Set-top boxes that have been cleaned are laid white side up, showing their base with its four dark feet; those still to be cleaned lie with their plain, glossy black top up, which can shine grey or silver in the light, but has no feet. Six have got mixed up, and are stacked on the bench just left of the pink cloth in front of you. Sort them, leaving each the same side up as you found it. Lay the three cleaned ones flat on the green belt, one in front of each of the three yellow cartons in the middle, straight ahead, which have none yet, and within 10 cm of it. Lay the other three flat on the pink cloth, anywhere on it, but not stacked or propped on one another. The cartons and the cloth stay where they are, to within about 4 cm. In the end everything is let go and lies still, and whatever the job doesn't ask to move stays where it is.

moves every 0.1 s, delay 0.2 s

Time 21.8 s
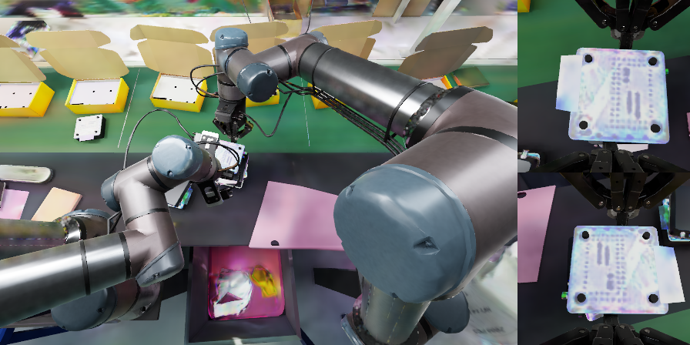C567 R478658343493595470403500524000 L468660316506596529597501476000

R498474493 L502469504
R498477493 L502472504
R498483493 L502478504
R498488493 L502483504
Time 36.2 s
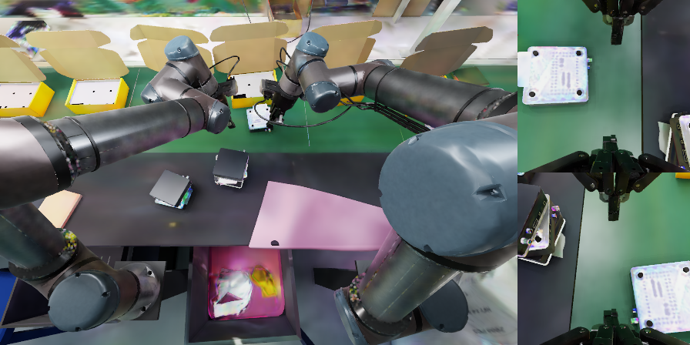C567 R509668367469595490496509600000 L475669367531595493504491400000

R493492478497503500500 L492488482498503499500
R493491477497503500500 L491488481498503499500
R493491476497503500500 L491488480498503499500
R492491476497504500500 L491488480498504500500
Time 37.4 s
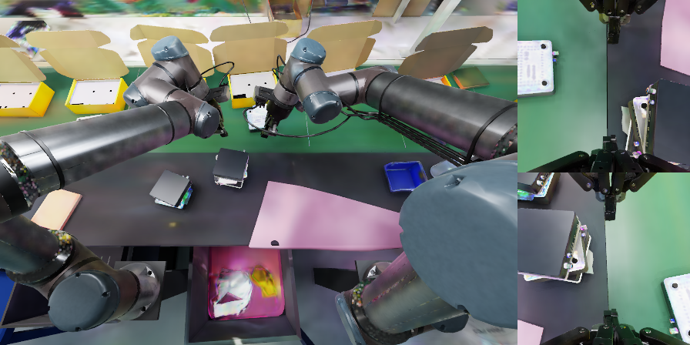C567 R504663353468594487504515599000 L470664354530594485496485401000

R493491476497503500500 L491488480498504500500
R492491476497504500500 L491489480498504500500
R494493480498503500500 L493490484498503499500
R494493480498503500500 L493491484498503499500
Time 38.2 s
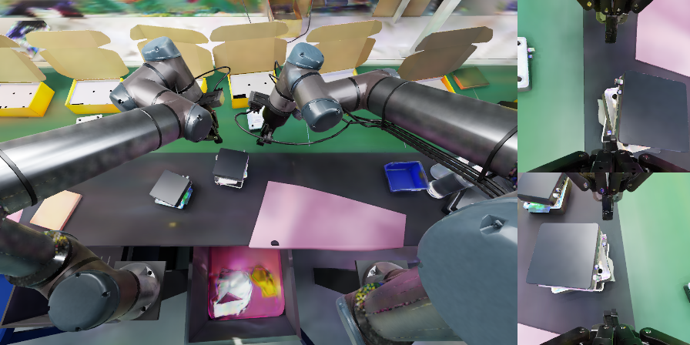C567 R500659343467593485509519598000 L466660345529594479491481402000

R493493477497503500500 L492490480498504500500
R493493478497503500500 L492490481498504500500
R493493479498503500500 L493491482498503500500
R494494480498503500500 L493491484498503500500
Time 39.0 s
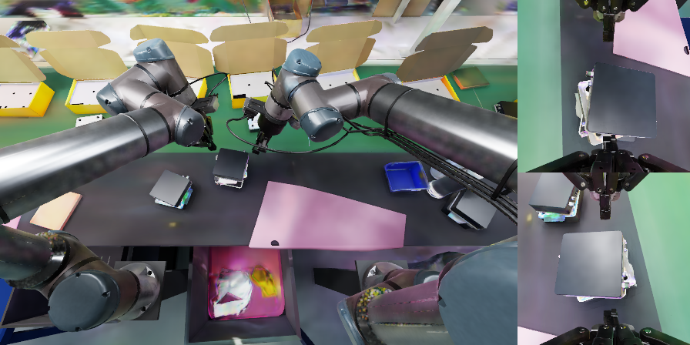C567 R497656334467593483514523596000 L462657336527593474486477404000

R497497488498502501500 L496495490
R497497489 L496495491499502500500
R497498490 L496495491
R497498490 L496495492
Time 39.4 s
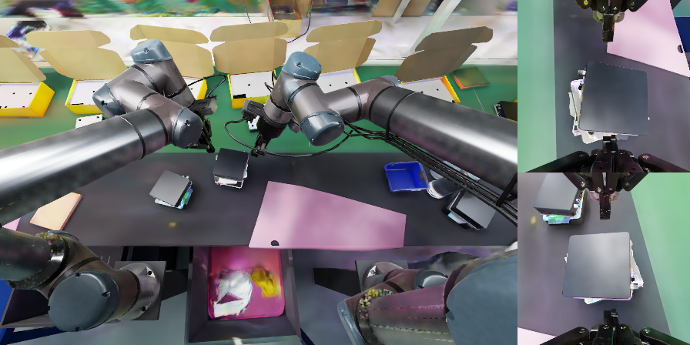C567 R496656331466592483515524596000 L461656334527592473485476404000

R498498491499501500500 L497495493
R498498491 L497496494
R498498492 L497496494500501499500
R499499492499501500500 L498496495
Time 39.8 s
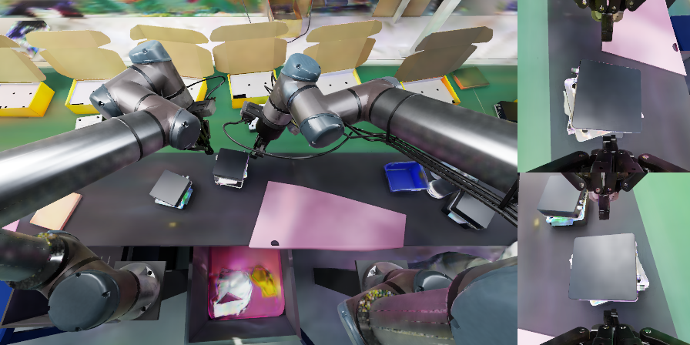C567 R495655329465592482516525596000 L460656332526592472484475404000

R499499493 L498496495
R499499494 L498496496499501500500
R499499494 L498496496
R499499495499501500500 L498496496
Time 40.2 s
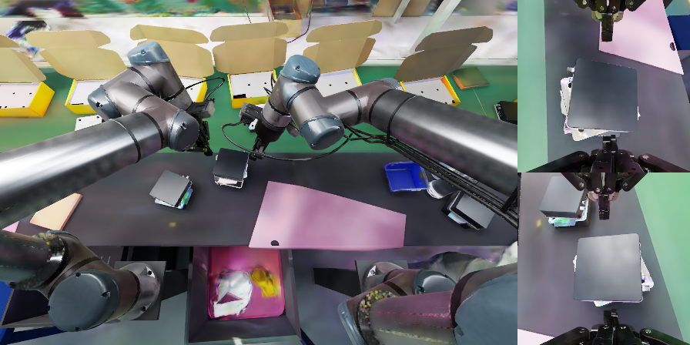C567 R495655328465592482517525595000 L460656331526592471483475405000

R499499495 L499496497
R499498495 L499495497
R499498495 L499496497
R500499494 L499496497500501499500
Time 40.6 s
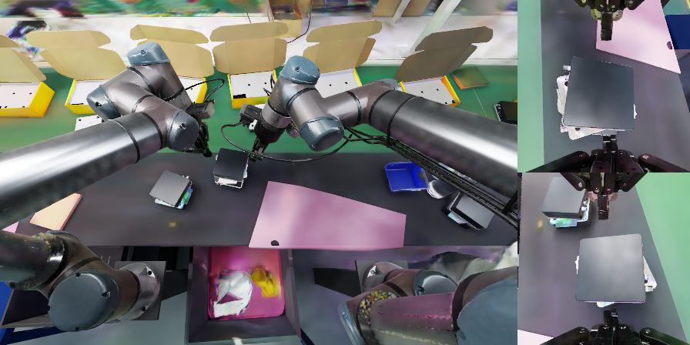C567 R494655327465592481517526595000 L459656330525592470483474405000

R500499494 L498496496
R500499494500501500500 L498496496
R499499495 L498496497
R500499496 L499496498
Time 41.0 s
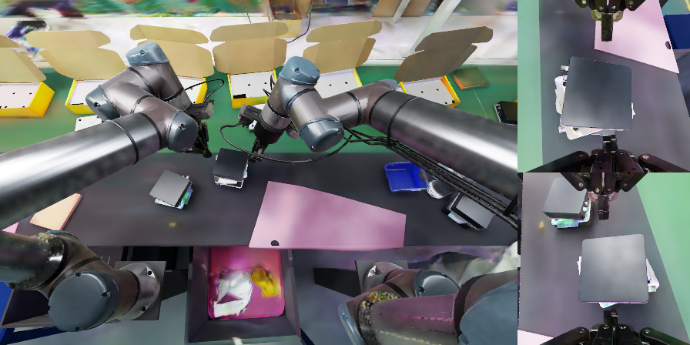C567 R494655326465592481518526595000 L459655329525592470482474405000

R500499497 L499497499
R500499498 L499497499
L500497499
L500498500
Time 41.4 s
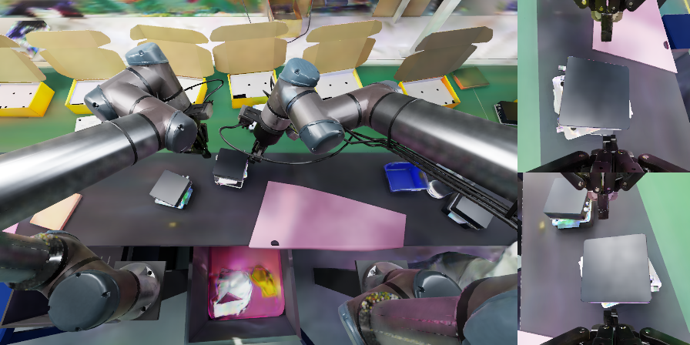C567 R494655325465592482518526595000 L459655329525592470482474405000

hold
hold
hold
hold
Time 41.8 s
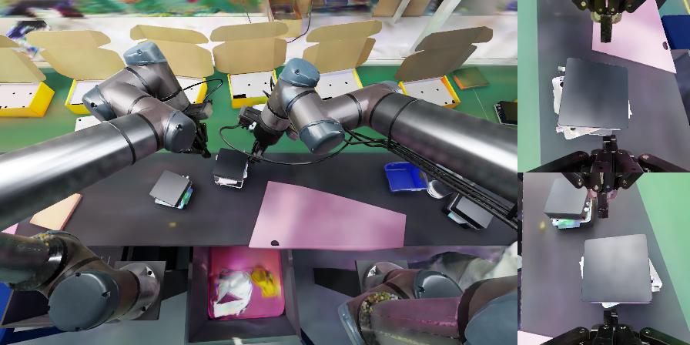C567 R494654325465592482519526595000 L459654328526592470482474405000

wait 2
R500506500 L501506500
R500512500 L501512501500501500500
R500518500500501500500 L502518501
R499523500 L501524500
R499525500 L502526500499502501500
R499526500499502500500 L502527500
R499526500 L502527500
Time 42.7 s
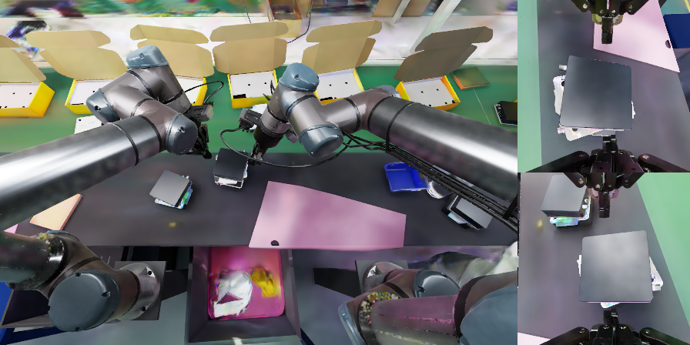C567 R494658325465592482519526595000 L459657329526592470481475405000

R499525500 L502527500
R499524500 L501526500
R499523500 L501525500
R498520500 L502521499
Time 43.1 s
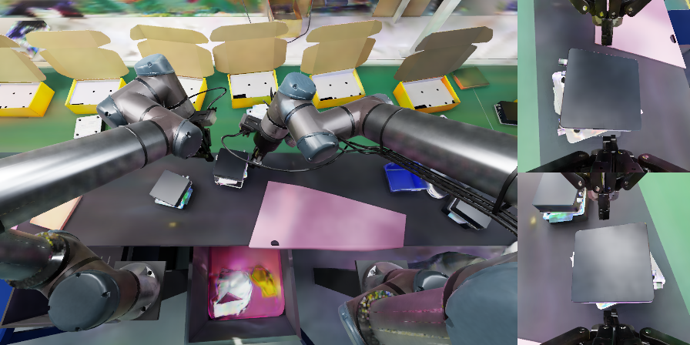C567 R494663325464592482520526594000 L460663329525592470480474405000

R497516501 L503517499
R496511501 L505512498
R494507501 L506509497
R494503501 L506505497
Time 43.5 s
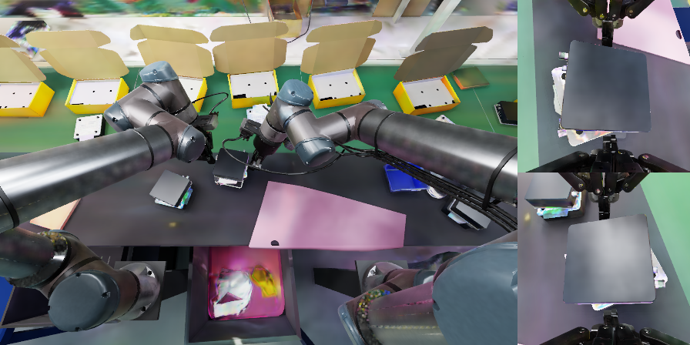C567 R493668325464592482520526594000 L460668329525592469480474406000

R493500502 L506502497
R493498503 L506500497
R493497502 L506499498
R494497502 L506498498
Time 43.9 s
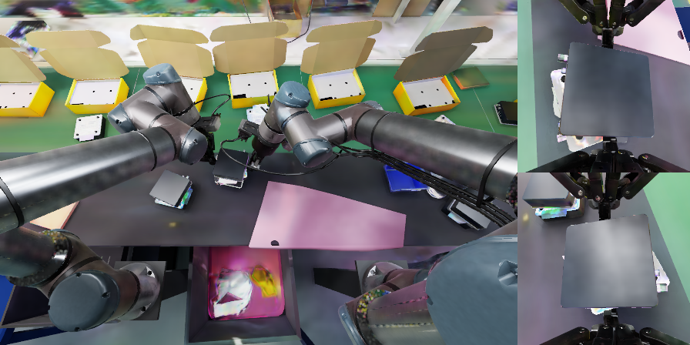C567 R492669325464592482520526594000 L461669329525592469480474406000

R494497502 L506497498
R495492502 L505492498
R495486502 L505486499
R495480502 L505480499
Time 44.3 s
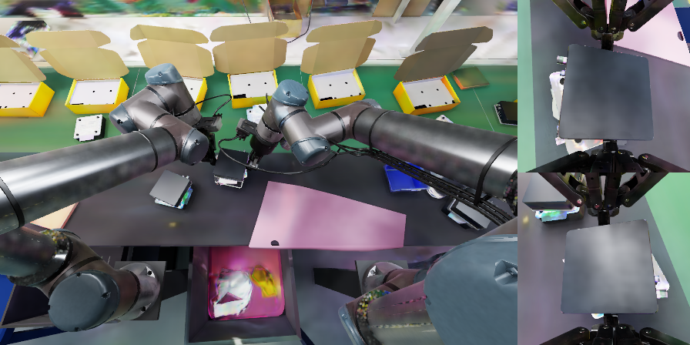C567 R491668325465592482521527594000 L462669328524592469480474406000

R496475502 L506475499
R496473501 L506473499
R496472501 L506472499
R496472501 L506472499
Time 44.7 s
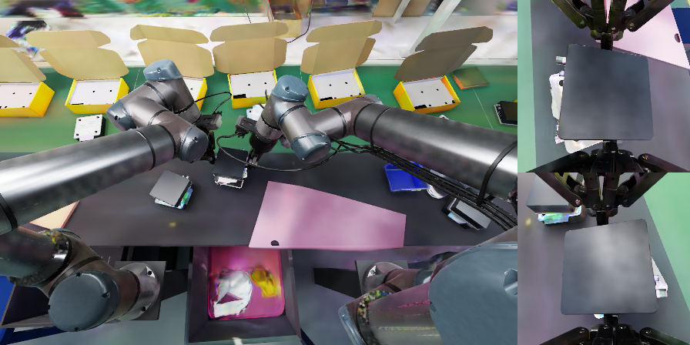C567 R491665325465592481521527594000 L462665328524592469481473406000

R496475501 L506475499
R496481501 L506481499
R496487501 L506487499
R496491501 L506492499
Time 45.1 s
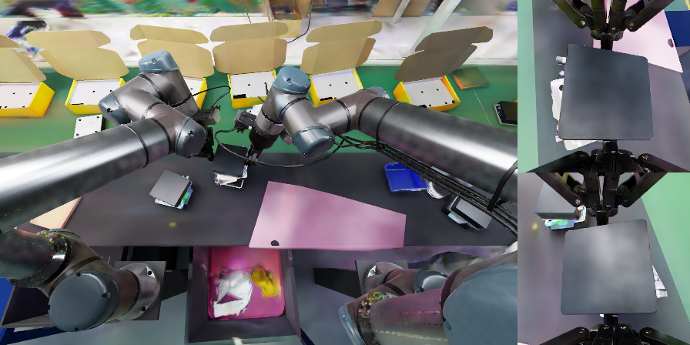C567 R491659325465592481521527594000 L462659328524592469481473406000

R496494502 L506494500
R496495502 L506496500
R496496502 L506496500
R496496502 L506497500
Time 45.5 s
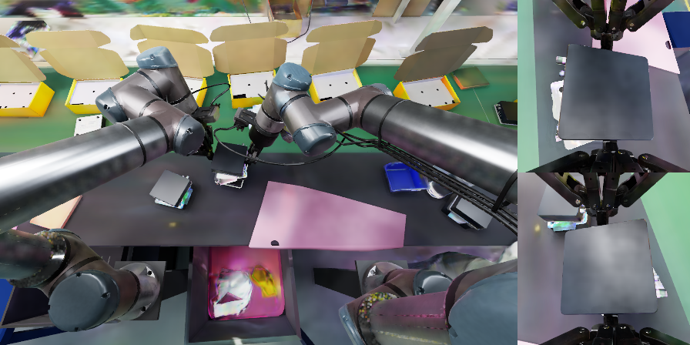C567 R491658325465592481521527594000 L462658328524592469481473406000

R496497501 L506497499
R496497502 L506497499
R495497502 L506497499
R495497502 L506497499
R495497502 L506497499
R495497502 L506497499
R496497501 L506497499
R496497501 L506497499
R501498499 L511498497501501498500
R507498497 L517499495
R512499495500500500500 L522499493
R516499493 L526500491500501497500
R518499492 L528499490500501497500
R520500492 L529500489499500497500
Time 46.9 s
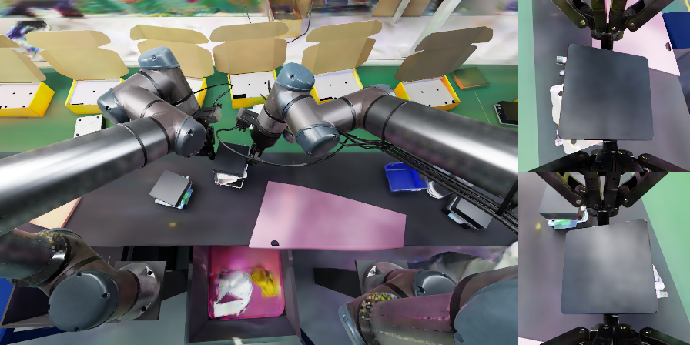C567 R493657324465592482521527594000 L464657328524592469480474406000

R521500492500500499500 L530500489
R521500492 L530500489
R517500493 L526501491
R517500493 L526502490499500498500
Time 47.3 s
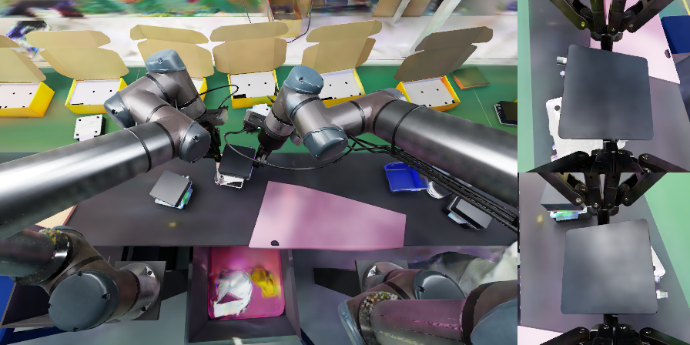C567 R498657322466592481521527594000 L469657326525592469480474406000

R517501493 L526503490
R518501492 L527503490499500497500
R519501492 L528503489499501497500
R520501492500500500500 L529503489
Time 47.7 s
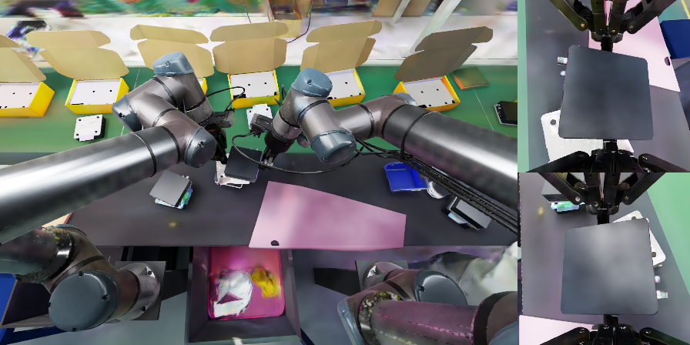C567 R503658321467593481521527594000 L474658324526591469480474406000

R520501492 L530503489
R521502492 L530503489499500497500
R521502491500500499500 L530503489
R516501493 L526503490
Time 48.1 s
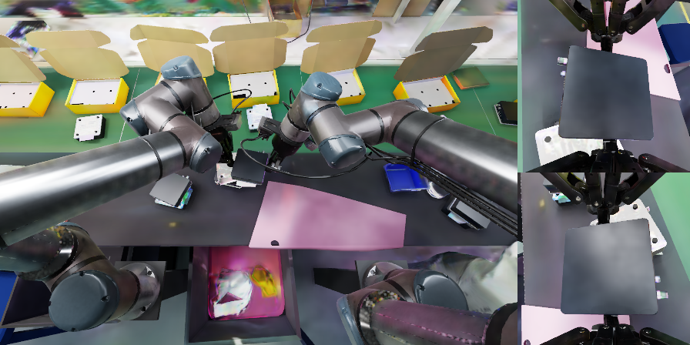C567 R508658318467593481521527594000 L479658322527591469479474406000

R516501493 L526503490
R516501493 L526503490
R518502493 L527504489
R519502492 L529504489500501498500
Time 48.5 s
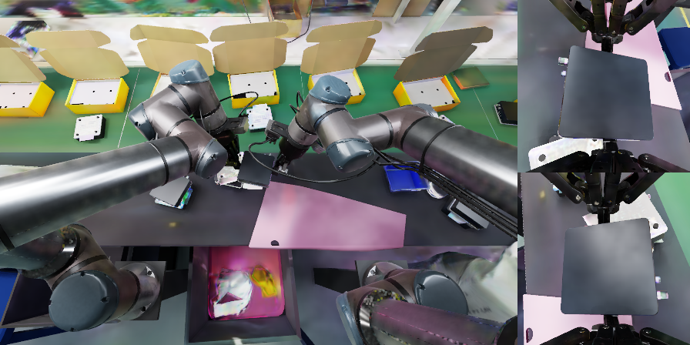C567 R513659316469593481522526594000 L484659320528591469479474406000

R520502492500500500500 L530504489499500497500
R521502491 L530504488
R520502491500500499500 L530504488499500497500
R521503491 L530504488
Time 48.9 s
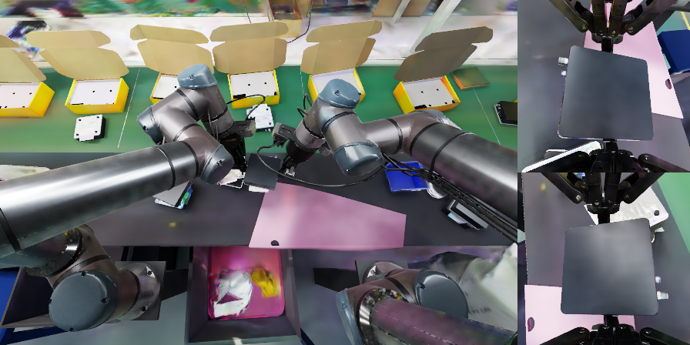C567 R518660315469593481522526594000 L489660318529590469479474406000

R516502493 L526504490
R516502493 L526503490
R516502493 L526503490
R518502493 L527503490499501497500
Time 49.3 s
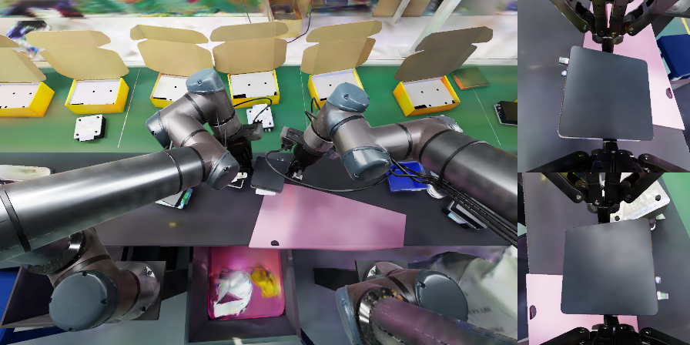C567 R523661312470594481522526594000 L495661316530590469479474406000

R520503492500500500500 L529504489
R521503492 L530504489
R521503492 L530503489
R520503492500500499500 L529503489
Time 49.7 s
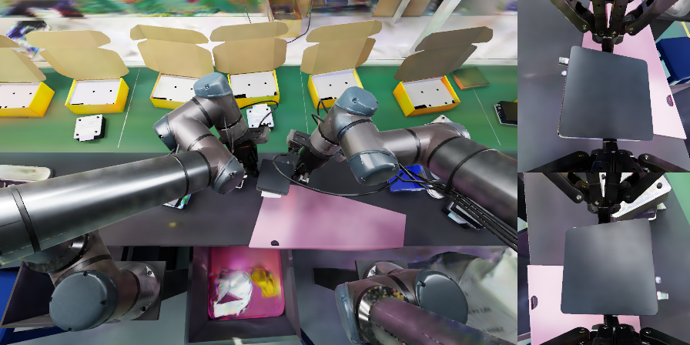C567 R528661310470594481522526594000 L499662314531590468479474406000

R520503492 L529503489500500497500
R516502494 L525502491
R516502493 L525502491
R517502493 L526502490
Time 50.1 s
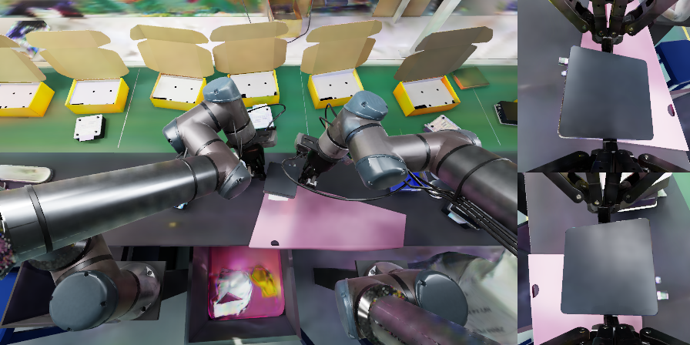C567 R533662308472594481523526594000 L505663312532589468478474406000

R518503492499500500500 L527503489
R520503492 L529504488499500498500
R520503492 L529504489
R520503492 L529503489
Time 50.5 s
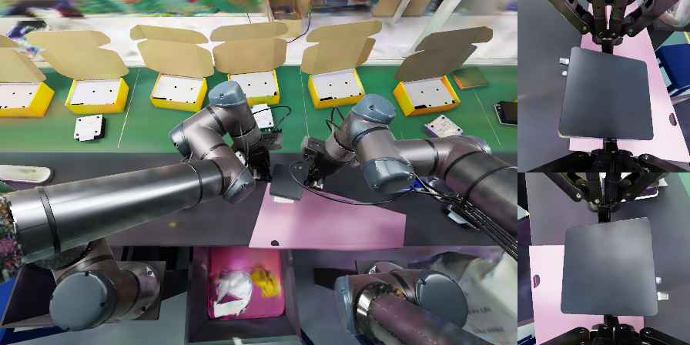C567 R538663307472594481523526594000 L509664311533589468478474406000

R520503492 L529503489499501497500
R521503491500500500500 L530503489499501497500
R517503493 L526502490
R516503493 L525502490
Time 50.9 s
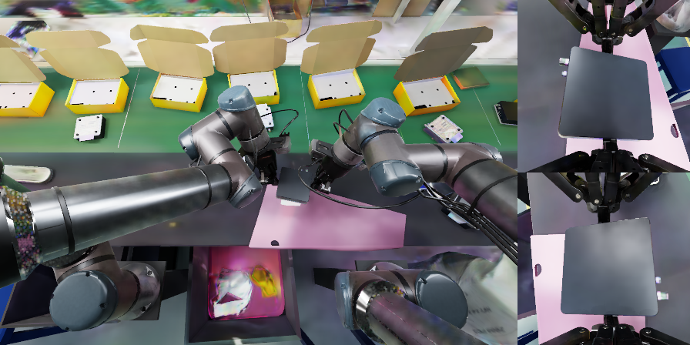C567 R543664305473594480523526594000 L515665308534588468478474406000

R516503493 L525502490
R518503492500500499500 L527502490499500497500
R519503492 L528503489
R520503491 L529503489
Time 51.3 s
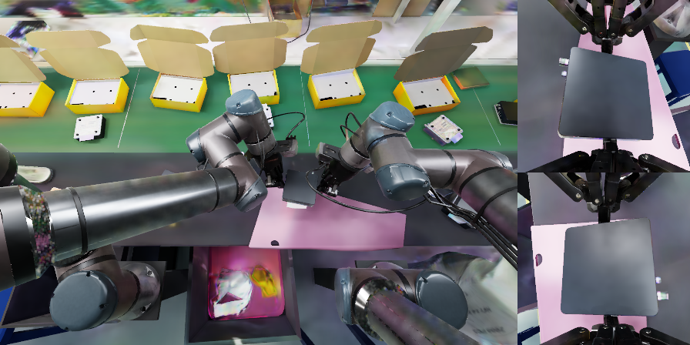C567 R548665303473594480523526594000 L519666307535588467478474406000

R521503491 L530503489
R521503491 L530503489
R521504491 L530503489500500497500
R516503493499500500500 L525502491
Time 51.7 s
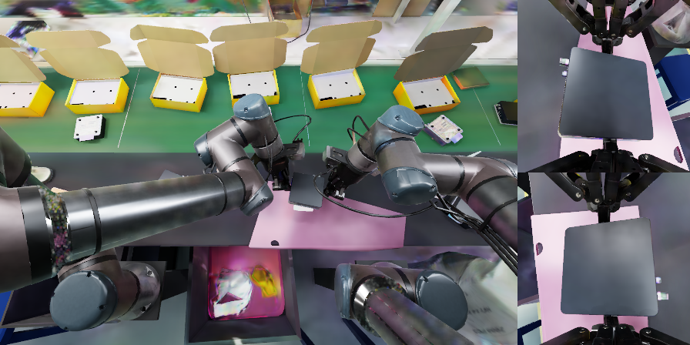C567 R553666301475595480523526594000 L525667305536587467478474406000

R516503493 L525502491
R516503492 L525502491
R518504492 L527503490
R519504491500500500500 L528503489499501498500
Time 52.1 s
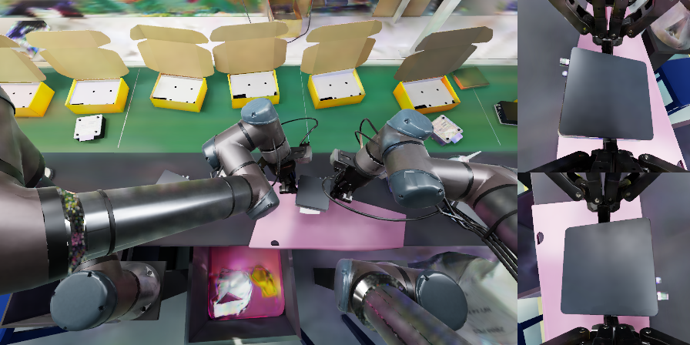C567 R558666299475595480523526594000 L530668303537587467478474406000

R520504491 L529503489
R520504491500500499500 L529503489499501497500
R520504491 L529503489499500497500
R520504491 L529503488499500497500
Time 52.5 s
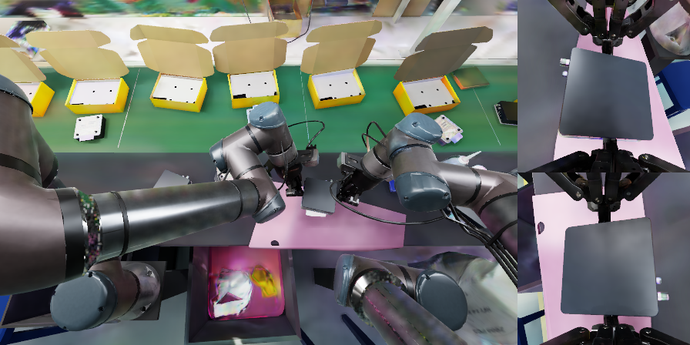C567 R563667297476595480523526594000 L535669301538587467478474406000

R516504492 L525502490
R516504492 L525502490
R516504492 L525503490
R518504491499500500500 L526503490500501497500
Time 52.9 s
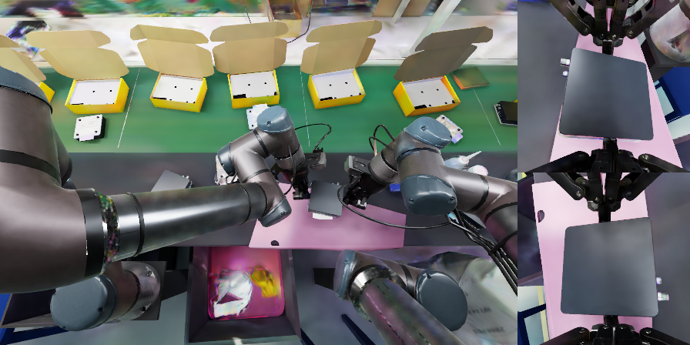C567 R568668295477595480524526594000 L540670299539586467478474406000

R519505491 L528503489
R520505491 L529504489
R520505491 L529504489
R520505491499500500500 L529504489500500498500
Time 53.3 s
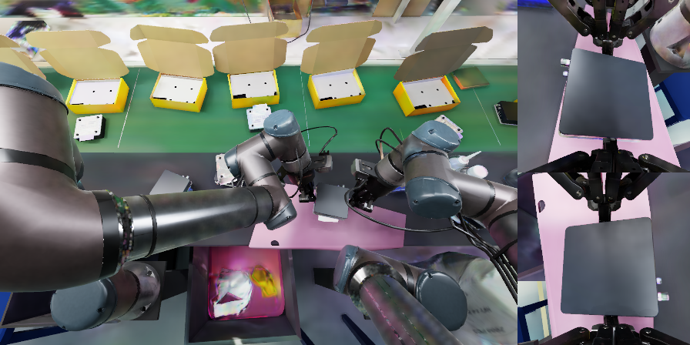C567 R573669293478595479524526594000 L545671297540585466477474406000

R520505490 L529504489
R516504492 L524503490499500498500
R516505492 L524503490
R516505492500500500500 L524504490499500497500
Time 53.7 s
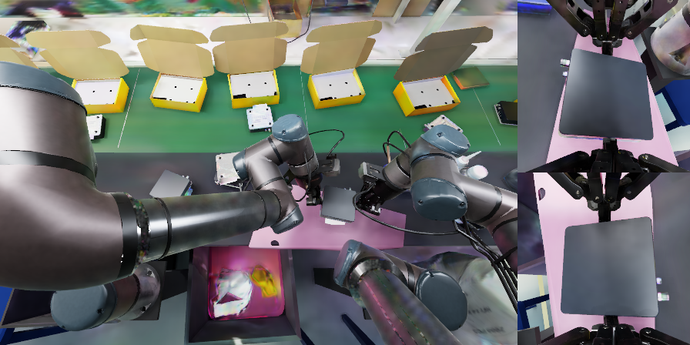C567 R579670291478595479524526594000 L550672295540585466477474406000

R517506491 L525504490
R518506491 L527504489
R519507490500500499500 L527505489
R519507490 L528505489500501497500
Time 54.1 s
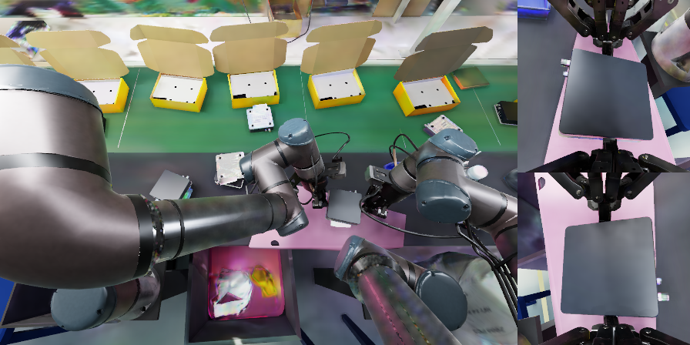C567 R583671289479595479524526594000 L555673293541584466477474406000

R519507490 L528505489
R519507491 L528505489
R515505492 L524504490
R512505494 L520503491
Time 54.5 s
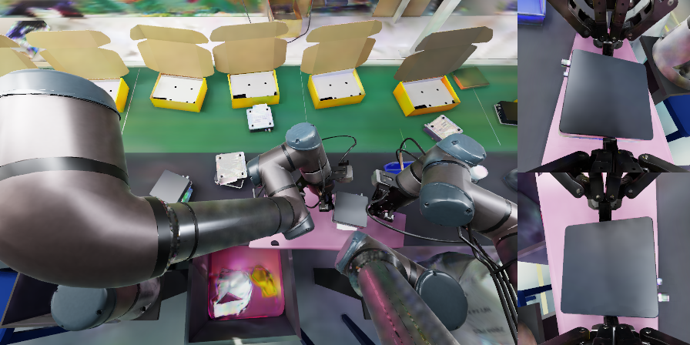C567 R588673287480596479524525594000 L560675291542584466477474406000

R509504495 L517502493
R508506495 L516505493
R508508495 L515507493
R508510495 L515508493
